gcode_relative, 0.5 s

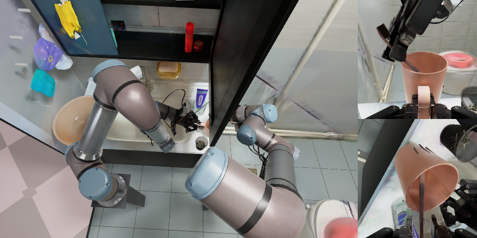R 391 -189 136, 36 61 -71, -53 76 38, 29. L 347 -134 75, -8 -89 -45, -100 9 0, 18. Camera -97 -14 994, 46 0 -89, 5 -100 2

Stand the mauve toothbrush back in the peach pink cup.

T1 G91 G1 X10.2 Y1.2 Z23.3 A-0.1 B0.3 C-0.1 S0.1
T2 G91 G1 X0.0 Y0.0 Z0.0 A0.0 B0.0 C0.0 S0.5
